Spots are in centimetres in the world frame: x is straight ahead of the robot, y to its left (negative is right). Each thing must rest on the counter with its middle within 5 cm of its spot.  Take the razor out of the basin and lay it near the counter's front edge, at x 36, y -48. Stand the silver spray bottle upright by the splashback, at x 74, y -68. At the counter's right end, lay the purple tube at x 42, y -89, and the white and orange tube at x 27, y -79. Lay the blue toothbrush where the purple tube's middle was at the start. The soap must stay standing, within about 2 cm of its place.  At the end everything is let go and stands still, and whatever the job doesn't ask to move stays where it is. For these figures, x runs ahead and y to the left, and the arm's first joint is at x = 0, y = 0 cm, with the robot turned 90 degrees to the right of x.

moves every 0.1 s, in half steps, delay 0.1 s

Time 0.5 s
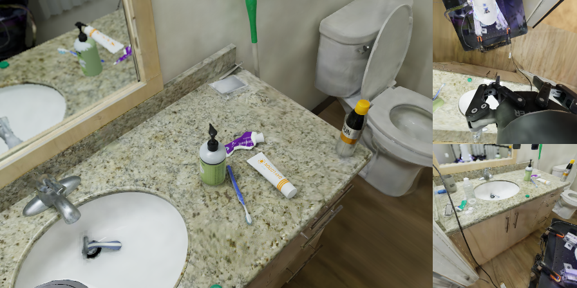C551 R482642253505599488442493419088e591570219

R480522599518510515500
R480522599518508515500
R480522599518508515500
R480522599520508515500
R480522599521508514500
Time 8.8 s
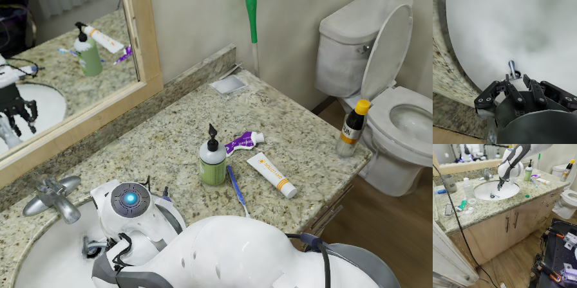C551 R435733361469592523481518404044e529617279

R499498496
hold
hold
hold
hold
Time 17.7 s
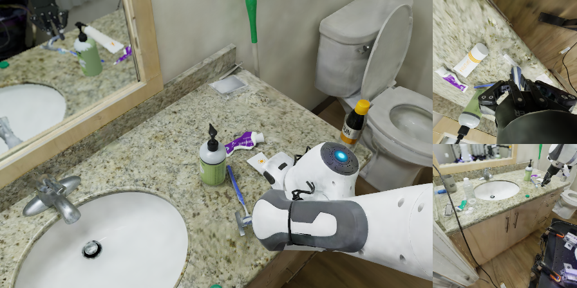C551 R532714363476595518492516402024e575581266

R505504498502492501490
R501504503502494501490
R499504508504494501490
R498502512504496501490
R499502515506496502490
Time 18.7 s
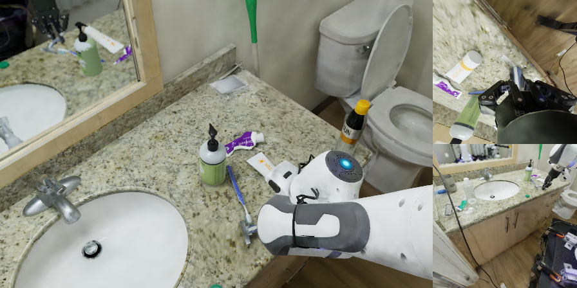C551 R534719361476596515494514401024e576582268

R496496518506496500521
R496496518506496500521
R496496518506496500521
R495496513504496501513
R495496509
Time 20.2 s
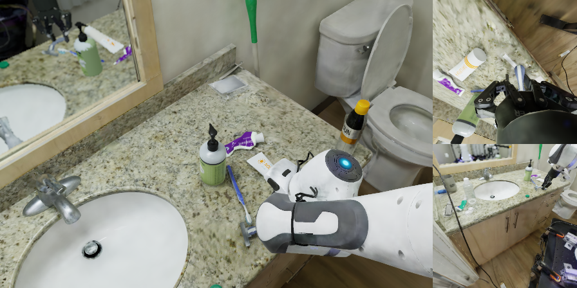C551 R533719363475595518496517402045e576583268

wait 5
R506476494
R512454489
R523432502496514499500
R531416515494528498500
R531428532492542499506
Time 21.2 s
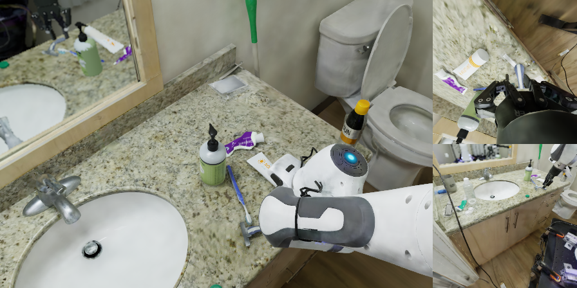C551 R535712364475595518492516402045e576581266

R529446546490552499506
R523468555486556497507
R520482560486558497500
R518490565486558497505
R518494572487558495500
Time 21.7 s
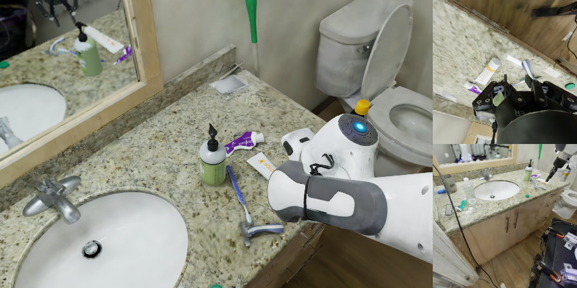C551 R539703373479596519460509409054e575580264

R519498574485558495505
R517498574485556495500
R513504560489542496500
R513504555491538495500
R513506549492534493500
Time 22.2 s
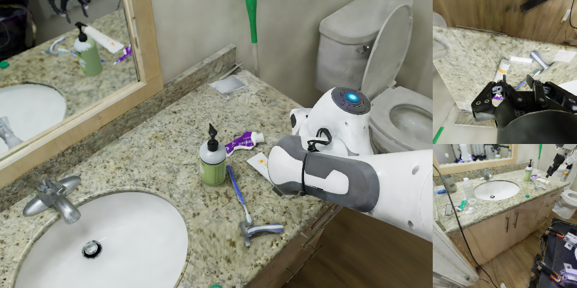C551 R542700383483597516435502424059e574583269

R512504544492534493500
R512504540494530494500
R510506531496522492500
R510508527496518492505
R510508525496518492505
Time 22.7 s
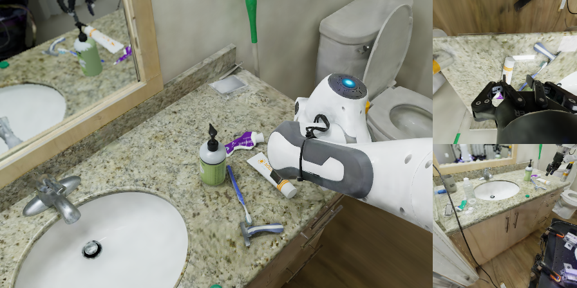C551 R543700388485598515425499434060e573586273

R512506527494520492500
R513506530494520492500
R512506527497518490500
R509508522497514490500
R507510515499510491500
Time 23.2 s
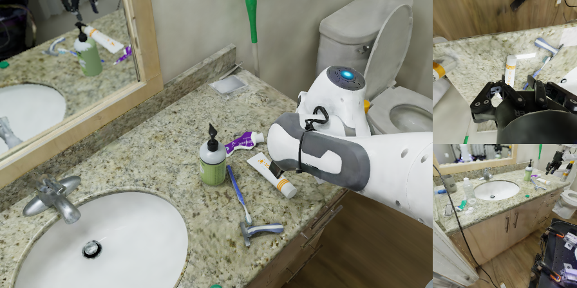C551 R543699391486598514419497441064e572588275

R507510511499506491500
R509510510499506491500
R510508508499504491500
R506508506498504493500
R502506505
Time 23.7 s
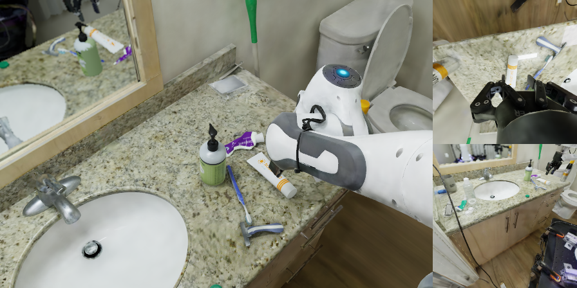C551 R544700392489598514418499443064e571589276

R501504503
R501500503
hold
hold
hold
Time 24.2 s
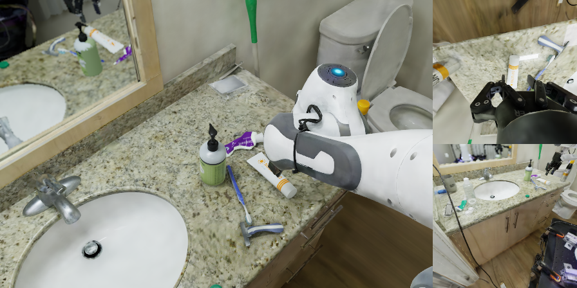C551 R544700393490599514417500444064e571590277

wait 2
R496516499
R493534502500502500500
R490556505502504501500
R486568510
R488558515504504501500
R490552516
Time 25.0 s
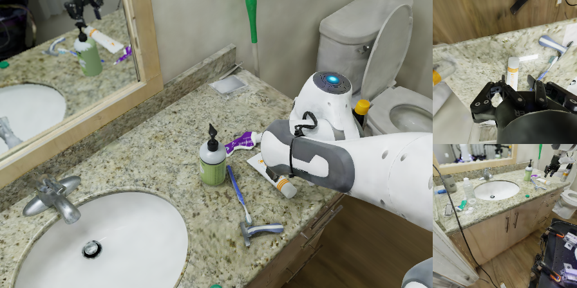C551 R543708392490599512417499445064e570592279

R493542519506504500500
R493536519506502500500
R493532519506502500500
R494522517
R496520518506502500500
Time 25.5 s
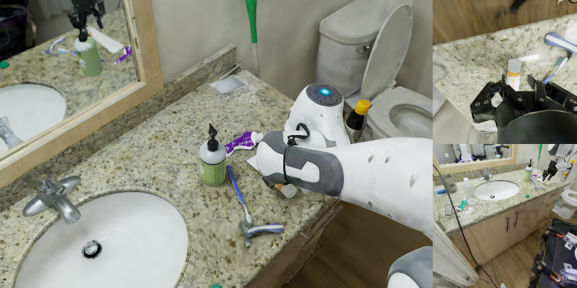C551 R542715393491599512416498445064e569595282

R499518516506502500500
R499520516506502500500
R497522516
R497522516
R497518516
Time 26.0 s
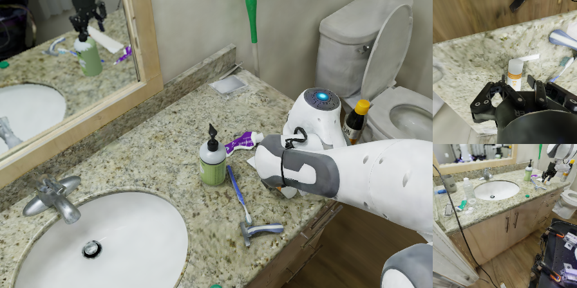C551 R542718393491599512416499446064e569597284

R497510514
R497506514
R498502512
R498502512
R500502513
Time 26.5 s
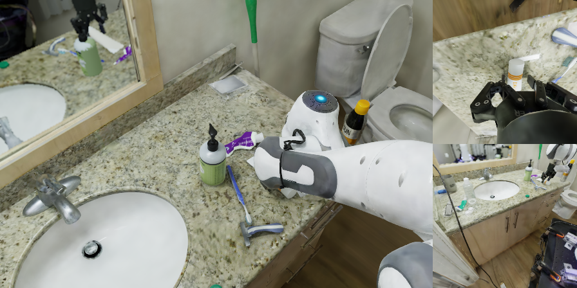C551 R542719394491599512416499446064e568598285

R499502508
R501502504
hold
hold
hold
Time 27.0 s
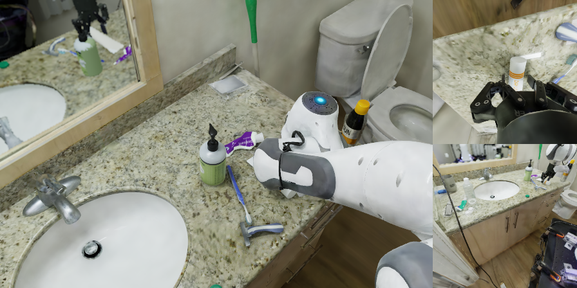C551 R542720395491598515416500446064e568598285

hold
R501500498500500500460
R501500498500500500460
R501500498500500500460
R501500498500500500460
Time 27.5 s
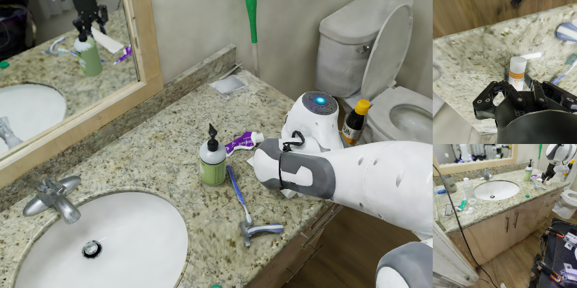C551 R542720395491598515416500446042e568598285

R501500498500500500460
R499500497500498500460
R499500496500498500460
R499500496500498500460
R499500496
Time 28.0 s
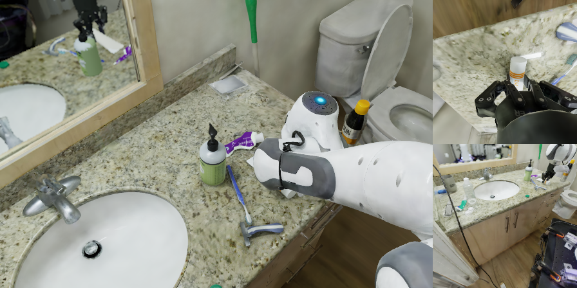C551 R542719395491598515416500446040e568598285

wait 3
R501482498
R501464498
R515442512498512499490
R529422525497524501490
R547430542497540501490
R557448556496550501490
R559470563496556501490
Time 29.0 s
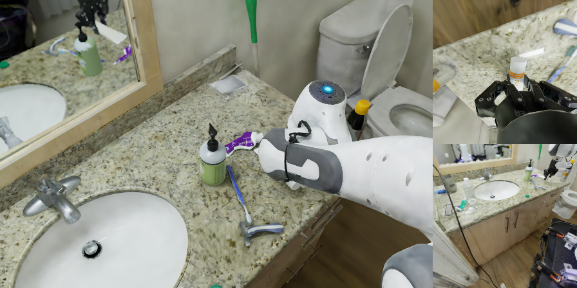C551 R548711400493598518409501459040e569597284

R555488568495558502490
R550498575495560502490
R549504578497560503490
R548504582497560503490
R547502584497560503490
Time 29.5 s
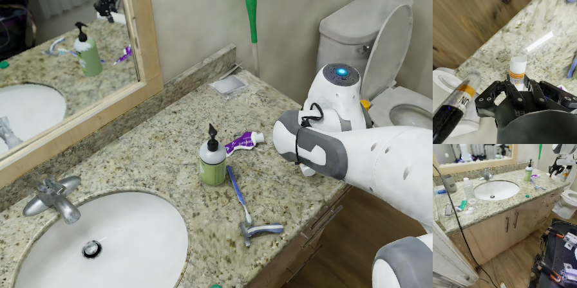C551 R561710410501598519400502493040e569602288

R544506581496558505490
R539510577496552505490
R526512564498542506490
R512522551498530506490
R500528536498520506490
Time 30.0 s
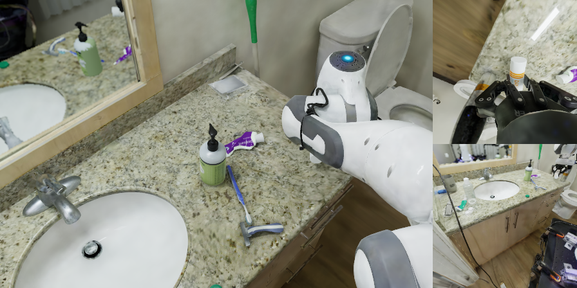C551 R570711420506598518403502522040e569612294

R495530526496514505490
R495526521496512505490
R496520518496510505490
R495512515496508505490
R492510512495506507490
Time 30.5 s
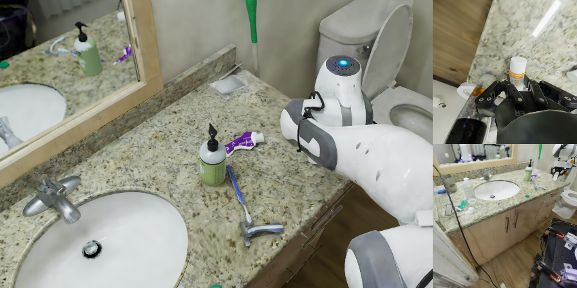C551 R571717423508598518404502527040e568618297

R490510509495506507490
R491514507495506507490
R493512508496504505490
R493508508498504506490
R493502508498504506490
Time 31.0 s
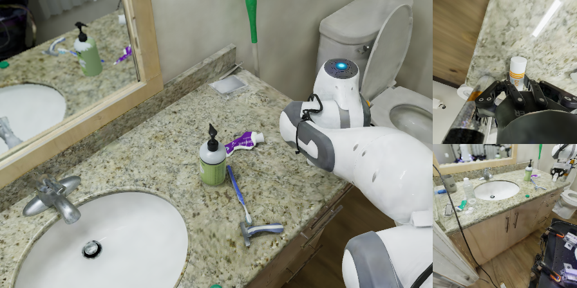C551 R571719423507598517404502528040e568620298

R492498510498504506524
R492498510498504506524
R493500508498504506524
R494500506498504506517
R497502503497502503508
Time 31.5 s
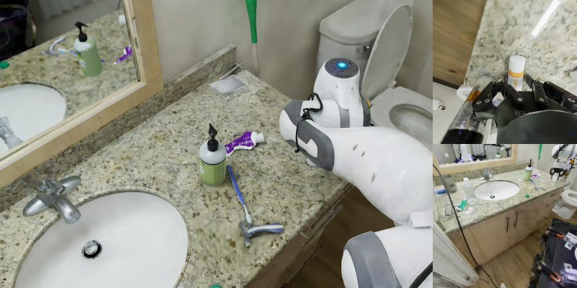C551 R570719424506598517404501529060e568620298

hold
hold
hold
hold
hold
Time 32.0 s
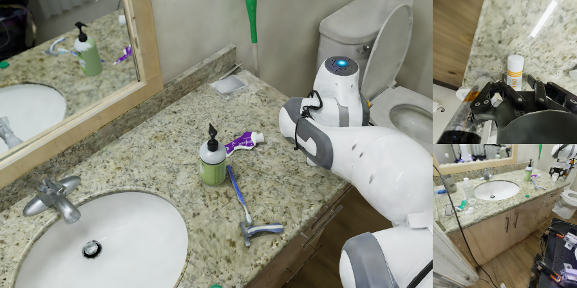C551 R570720424505599516404500529064e568621299

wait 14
R498478495
R496460492
R503426480504498499500
R507398467509496499500
R523390445521494495500
R538392428532490492500
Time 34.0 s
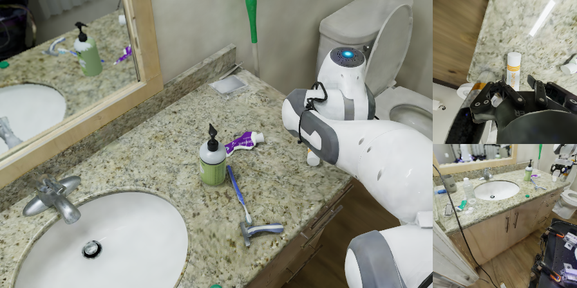C551 R570708424504598521404498529064e569613294

R554404411540488488494
R561414396541486487494
R564418395543486485495
R562416401545484486500
R558412412547484487500
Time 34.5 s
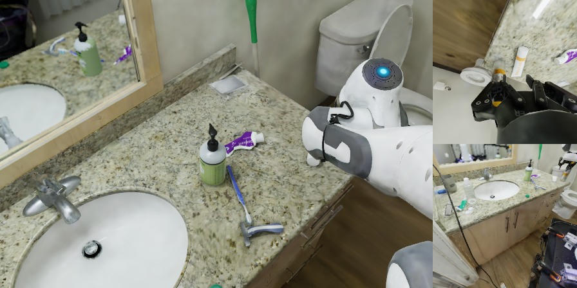C551 R581691415508588547403497522058e571592279

R557410422547482487500
R557408433547482487500
R558408444547482487500
R552416454543486487500
R545426463537488490500
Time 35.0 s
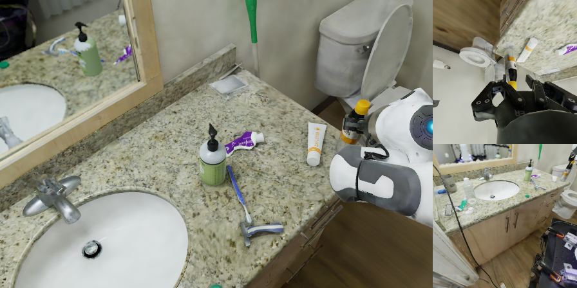C551 R590676407508572569401497514057e577581266

R526450473526490492500
R510468482515492493500
R503482491508494494500
R496488494506496496500
R495488496506496496500
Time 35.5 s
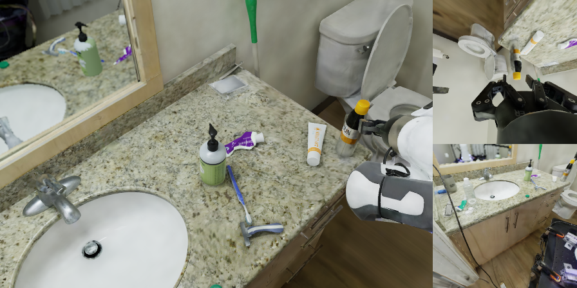C551 R595670404507564577401498510057e582579261

R499490497506496496500
R501492496
R503494497
R503496499
R502498501
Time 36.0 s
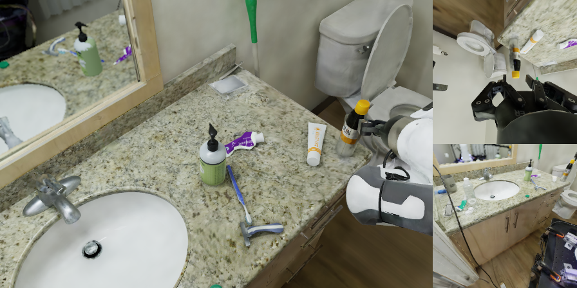C551 R595669403507562578400500509057e583578261

hold
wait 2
R494506517513500500500
R489512532523500500500
R483528555534498499500
R481544574535498497500
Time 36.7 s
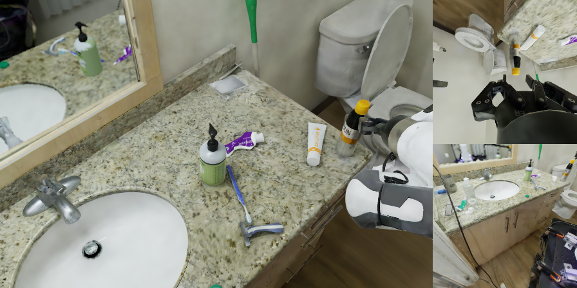C551 R594667405507554584400500508057e583580264

R483544568526498498500
R491540575518498498500
R497528575511500498500
R500520572509500499500
R500516566507500498500
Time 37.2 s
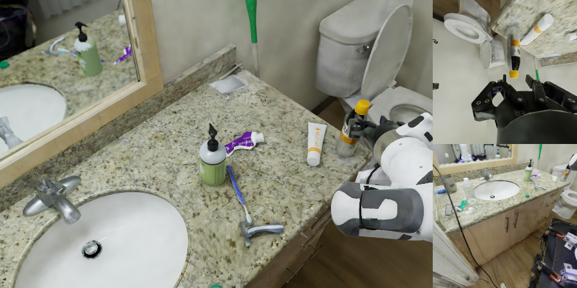C551 R592674413506544589400499507057e584588275

R501516558
R499518551
R499518546
R498518544
R498516542
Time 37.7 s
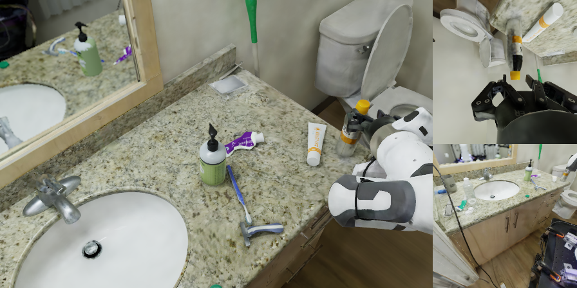C551 R593675419506543590400499507057e584592279

R499518540
R498516535
R498514529
R498512525
R497510522
